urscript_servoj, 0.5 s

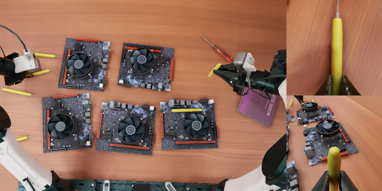R joints -21 113 76 -51 -69 -86, 393 -231 154, 35 87 -35, 92 -38 -3, 10. L joints 30 138 106 -64 19 104, 399 426 14, 9 -32 -94, -95 -30 1, 10. Camera 148 1 863, 21 0 -98, 4 -100 1
servoj([-0.3585, 1.9699, 1.3315, -0.8863, -1.2079, -1.4928]) # right
rq_move(227) # right
servoj([0.5252, 2.4023, 1.8551, -1.1187, 0.3229, 1.8210]) # left
rq_move(227) # left

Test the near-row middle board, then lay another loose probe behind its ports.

servoj([-0.3324, 1.9168, 1.2842, -0.8706, -1.1798, -1.4688]) # right
rq_move(255) # right
servoj([0.5038, 2.2421, 1.7867, -1.1958, 0.3156, 1.7574]) # left
rq_move(255) # left
